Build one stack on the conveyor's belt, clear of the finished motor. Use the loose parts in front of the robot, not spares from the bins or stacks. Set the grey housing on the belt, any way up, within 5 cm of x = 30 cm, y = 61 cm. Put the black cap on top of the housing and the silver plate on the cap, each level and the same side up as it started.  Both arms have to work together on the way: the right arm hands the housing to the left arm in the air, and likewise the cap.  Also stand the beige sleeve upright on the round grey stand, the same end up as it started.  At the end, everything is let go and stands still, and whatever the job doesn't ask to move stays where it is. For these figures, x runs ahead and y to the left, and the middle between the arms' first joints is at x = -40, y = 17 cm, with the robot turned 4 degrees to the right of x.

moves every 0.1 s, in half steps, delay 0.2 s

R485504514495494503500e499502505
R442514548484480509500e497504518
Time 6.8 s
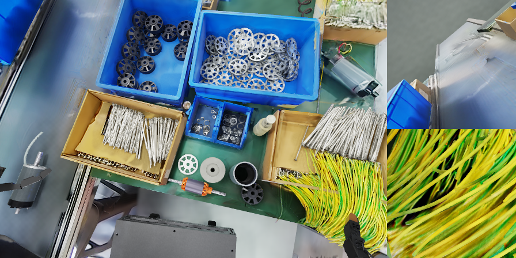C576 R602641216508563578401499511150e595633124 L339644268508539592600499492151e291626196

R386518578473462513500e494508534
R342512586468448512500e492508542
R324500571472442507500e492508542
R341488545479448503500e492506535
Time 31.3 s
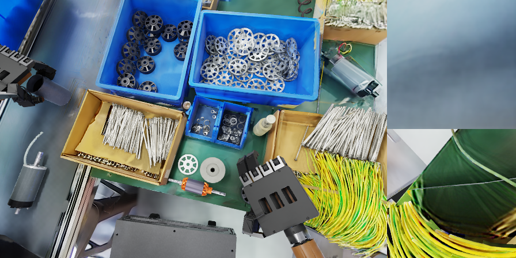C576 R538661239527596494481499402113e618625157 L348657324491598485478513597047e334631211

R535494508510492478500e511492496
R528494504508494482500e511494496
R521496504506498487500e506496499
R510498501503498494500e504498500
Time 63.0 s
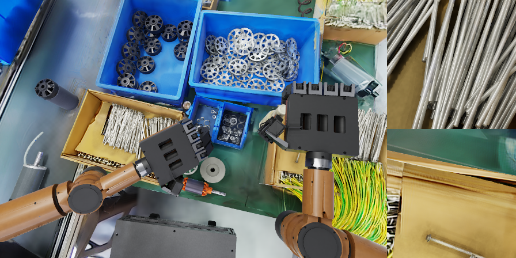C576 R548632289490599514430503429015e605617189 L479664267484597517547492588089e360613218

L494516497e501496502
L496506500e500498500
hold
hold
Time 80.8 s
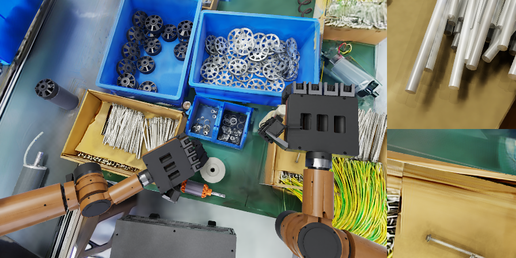C576 R548632289490599514430503429014e605617189 L474683262481596519547492588080e362607222

hold
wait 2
L498502501500500500479
L498502501500500500479
hold
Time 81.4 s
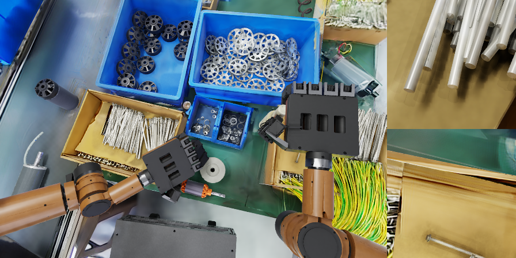C576 R548632289490599514430503429014e605617189 L474683261481596519547492588073e362607222

hold
hold
hold
hold
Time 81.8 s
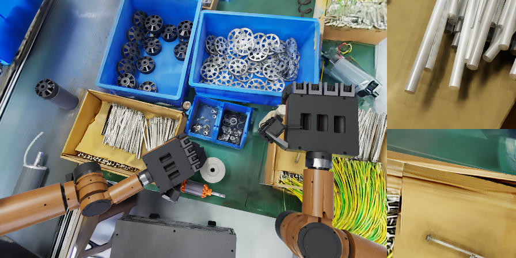C576 R548632289490599514430503429014e605617189 L474684262481596519547492588061e362607222

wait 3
L500496500
L500492500
L500482500
L500474500
L501482497
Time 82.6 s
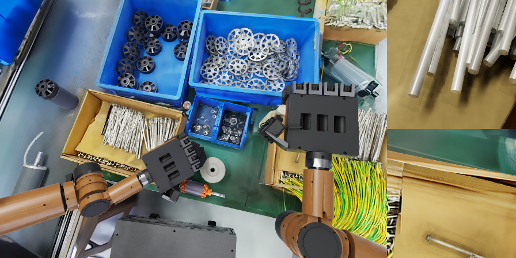C576 R548632289490599514430503429014e605617189 L474683262481596519547492588061e362607222

L502482503
L504476507
L505474509
L505476509
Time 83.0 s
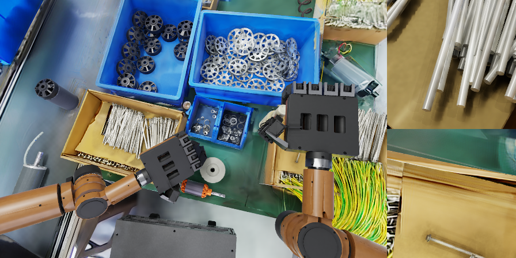C576 R548632289490599514430503429014e605617189 L474678262481596519547492588061e360608223

L506476510
L508476514
L509476516
L506476515
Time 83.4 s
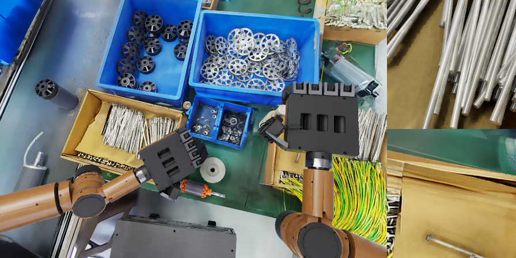C576 R548632289490599514430503429014e605617189 L475673264481596519547492588060e359607224

L504482511
L506480510
L506476510
L506474510
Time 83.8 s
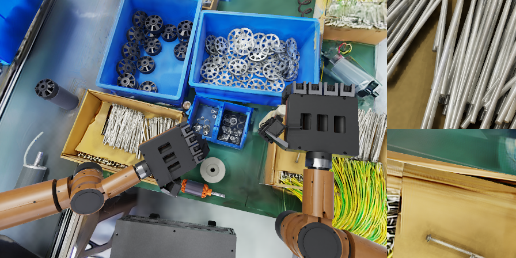C576 R548632289490599514430503429014e605617189 L476669267481596519547492588060e360605225

L506474510
L503484505
L501484502
L500476500
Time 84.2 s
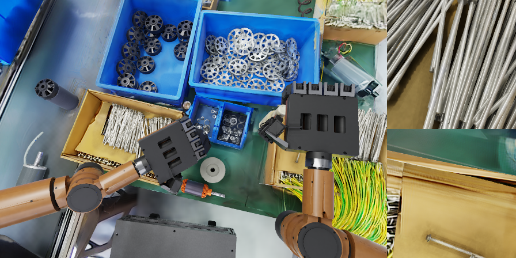C576 R548632289490599514430503429014e605617189 L478663269481596519547492588060e360603227

L502472499
L502476499
L502486499
hold
